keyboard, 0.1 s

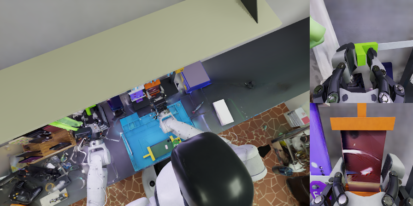R -12 1045 381, -40 -32 86, 91 0 42, 80. L -335 904 207, -22 -26 94, 97 1 23, 22. Camera 1228, 0 96 27, 100 0 0

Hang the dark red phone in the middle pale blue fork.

R> d1 r1 w1 x19 L> x1
